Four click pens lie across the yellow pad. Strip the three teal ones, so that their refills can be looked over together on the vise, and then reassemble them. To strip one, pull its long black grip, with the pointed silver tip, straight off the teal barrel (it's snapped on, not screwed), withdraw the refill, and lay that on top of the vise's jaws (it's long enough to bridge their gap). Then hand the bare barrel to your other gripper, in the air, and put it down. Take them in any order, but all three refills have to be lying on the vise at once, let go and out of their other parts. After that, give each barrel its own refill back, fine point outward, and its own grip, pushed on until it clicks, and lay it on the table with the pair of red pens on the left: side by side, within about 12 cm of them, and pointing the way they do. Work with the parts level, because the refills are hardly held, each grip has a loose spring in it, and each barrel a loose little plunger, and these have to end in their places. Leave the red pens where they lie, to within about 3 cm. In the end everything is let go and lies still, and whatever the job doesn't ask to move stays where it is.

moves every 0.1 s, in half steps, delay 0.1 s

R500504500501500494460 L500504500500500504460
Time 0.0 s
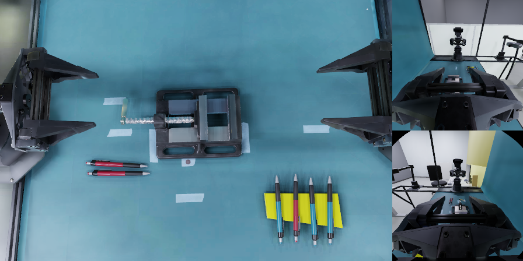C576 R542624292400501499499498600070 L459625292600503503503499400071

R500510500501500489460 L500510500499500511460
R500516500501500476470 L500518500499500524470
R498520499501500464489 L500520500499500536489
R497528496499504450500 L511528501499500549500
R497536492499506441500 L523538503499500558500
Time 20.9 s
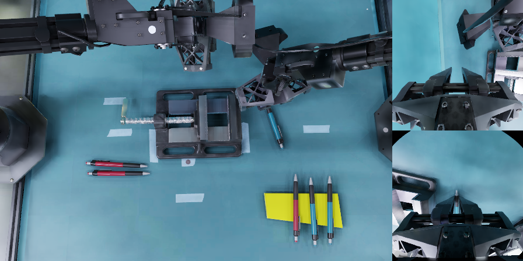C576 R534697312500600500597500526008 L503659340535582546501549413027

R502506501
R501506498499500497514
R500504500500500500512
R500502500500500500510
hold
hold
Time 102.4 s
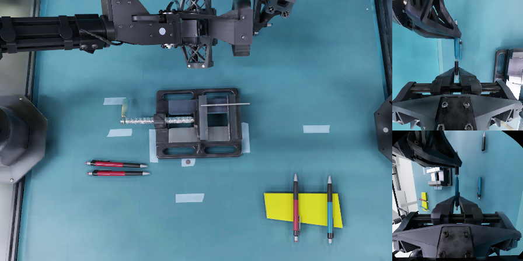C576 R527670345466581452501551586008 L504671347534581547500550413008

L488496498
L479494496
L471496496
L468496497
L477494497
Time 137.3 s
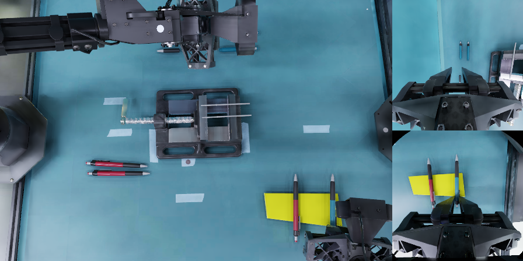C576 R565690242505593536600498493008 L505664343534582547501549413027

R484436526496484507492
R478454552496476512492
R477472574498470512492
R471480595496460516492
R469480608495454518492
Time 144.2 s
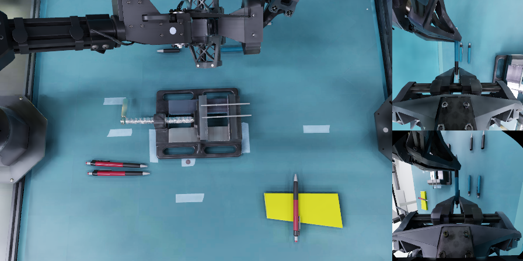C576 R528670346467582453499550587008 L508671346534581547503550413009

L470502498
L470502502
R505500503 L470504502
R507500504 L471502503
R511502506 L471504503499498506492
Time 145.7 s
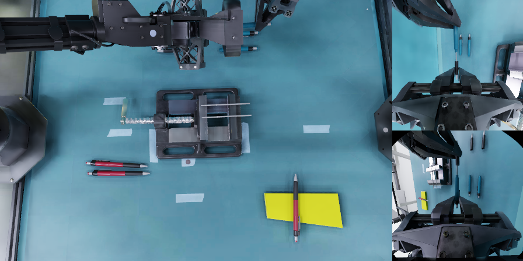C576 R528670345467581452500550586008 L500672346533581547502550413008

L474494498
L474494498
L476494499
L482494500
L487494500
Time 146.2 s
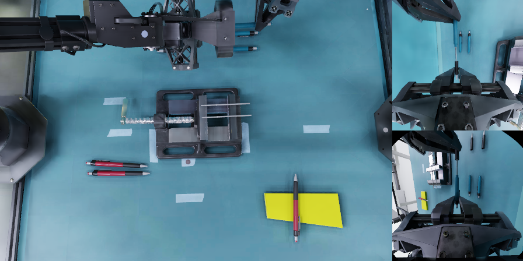C576 R528670345467581452500550586008 L496671346534581547502550413008

L491496500
L491496500
L491496500
L491496500
L493496501
L496498500
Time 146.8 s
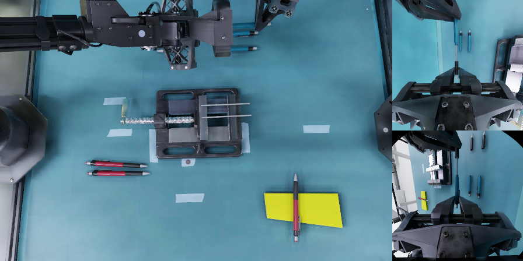C576 R528670345467581452499550586008 L495671346534581547502550413008

hold
hold
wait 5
L492500498
L485498499
L469500500
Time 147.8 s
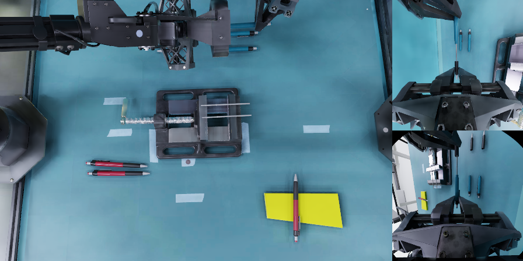C576 R528670345467581453499550587008 L494671346533581547502550413008

L459500501
L452506498496500500492
L453514496493500501492
L462538487477500501492
L471560478463502501492
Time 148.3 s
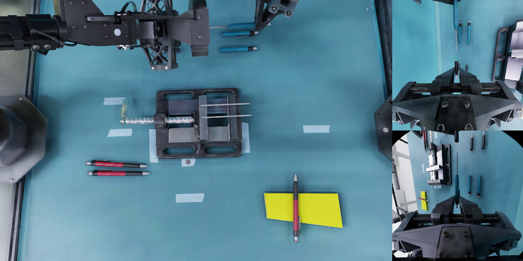C576 R528670345467581453499550587008 L485673345534584543502545411008

L476578472453500500492
L478588468448498500492
L480600465445498501492
L482600466447498502492
L486584475461496502492
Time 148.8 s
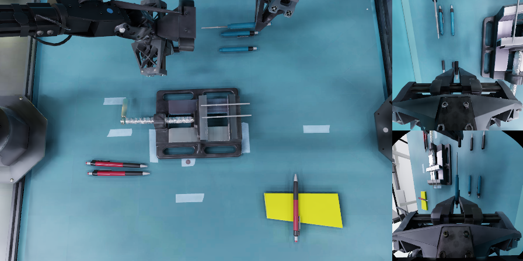C576 R528670345467581453499550587008 L480688339535593510498511401008

L490568481472496501492
L494548486485498503492
L495536488492498503492
L496526491
L495522493
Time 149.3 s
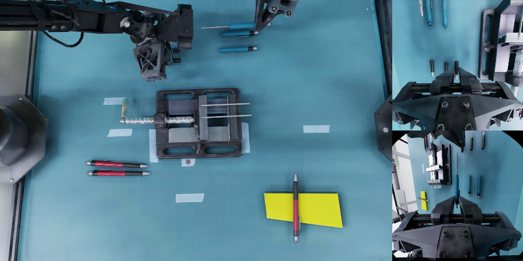C576 R528670345467581453499550587008 L480695338536593501501501400008

L495520493
L494520495497502505492
L495518493497502505514
L495516493497502505512
L497512494496502503509
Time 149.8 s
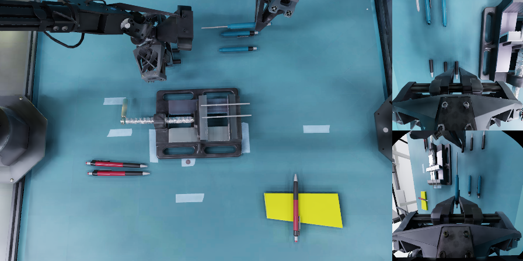C576 R528670345467581453499550587008 L479697337535594501501500400019

L498508495
L499504497
hold
L500490500
L500478500
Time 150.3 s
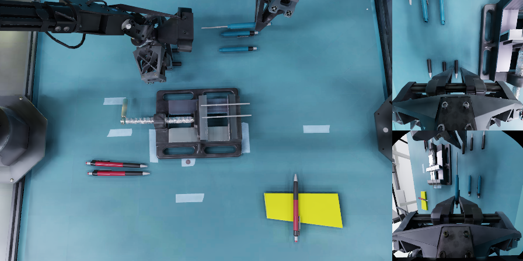C576 R528670345467581453499550587008 L479697337534594500500499400019

L499444502
L504410505
L511382510505498496500
L513370509505498494500
L526370511516500495500
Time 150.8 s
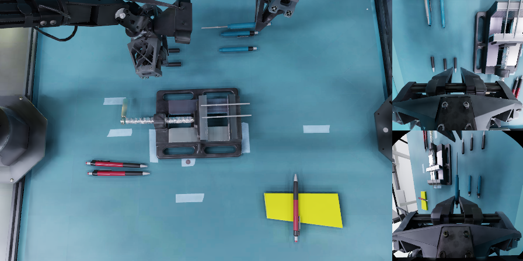C576 R528670345467581453499550587008 L478683336532595498500498400020

L543370513525500495500
L568386513541502494500
L585402510550502494500
L593434512556504495500
L595460516558504496500
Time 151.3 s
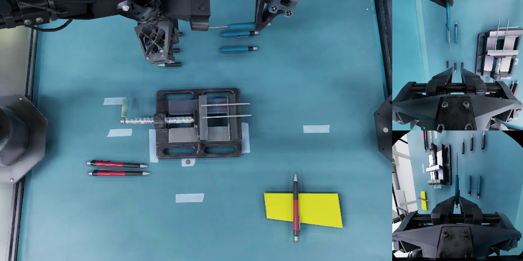C576 R528670345467581453499550587008 L489664339531592525503525403020

L586486517549504496500
L577492517541504494500
L553494516525502495500
L534492513514502494500
L523486507507502495500
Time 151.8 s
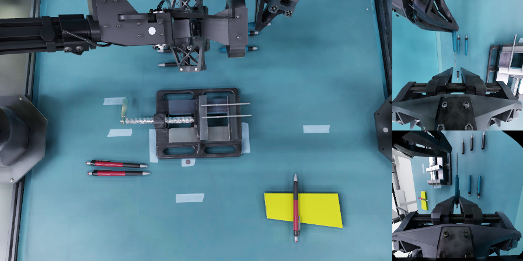C576 R528670345467581453499550587008 L500666342531583546501548412020

L516482504504502493500
L515480501504500493500
L513482500503500495500
L512482499
L512482499503500495500
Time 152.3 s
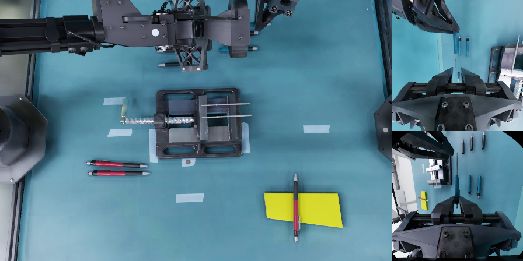C576 R528670345467581453499550587008 L501666343531583547502549413020

L509486500
L507488499
L506490497
L504492497
L503496499
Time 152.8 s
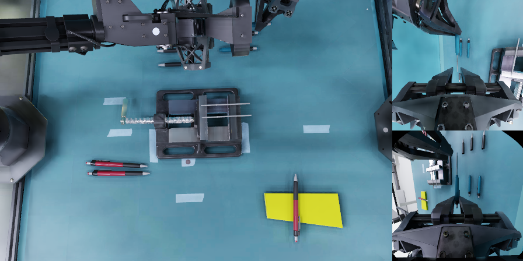C576 R528670345467581453499550587008 L502665343532582548502550413020

L503496499
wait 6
L496500500
L491502500499502497500
L482506500
L474514502501500498500
L478524509
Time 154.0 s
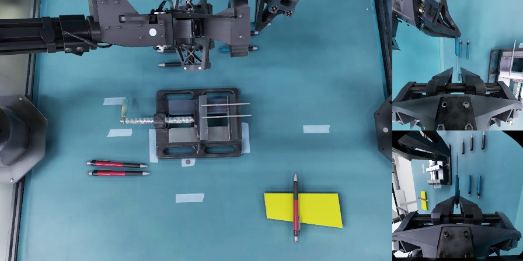C576 R528670345467581453499550587008 L502664342536581547503550413020

L485532517
L493540523
L495548527
L497548523497498505500
L495544518497500505500
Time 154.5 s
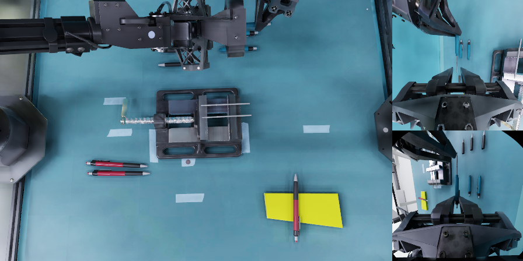C576 R528670345467581453499550587008 L503669345537580548503550413020

L494532512
L494524511
L491520509
L491520509499498506500
L491520509499498506500
L490518511
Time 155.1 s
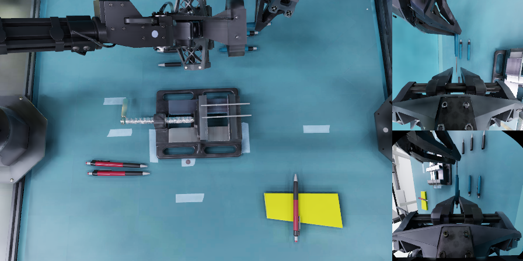C576 R528670345467581453499550587008 L503671346537580547503549413020

L492514507
L495508504
L497506501499500502480
L498502499500500500480
L500500500500500500493
